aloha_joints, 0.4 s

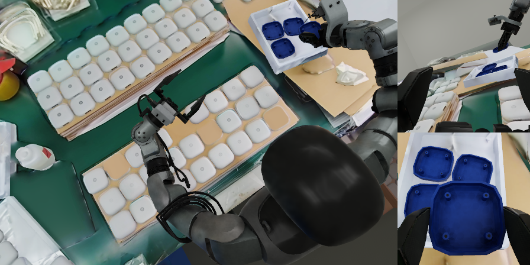R joints -48 -76 1 16 72 72 0, 348 -345 130, 66 -8 -75, -9 -100 3, 65. L joints -56 35 -32 43 -56 -39 -69, 353 42 170, 20 -94 28, -87 -31 -38, 81. Camera 97 150 758, 23 -11 -97, -48 -88 -1
[-0.984, 0.613, -0.565, 0.752, -0.971, -0.677, -1.203, 0.99, -0.833, -1.323, 0.025, 0.271, 1.257, 1.263, 0.006, 0.79]

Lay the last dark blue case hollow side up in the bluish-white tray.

[-0.984, 0.614, -0.565, 0.753, -0.971, -0.676, -1.203, 1.00, -0.821, -1.312, 0.058, 0.321, 1.192, 1.191, 0.063, 0.60]
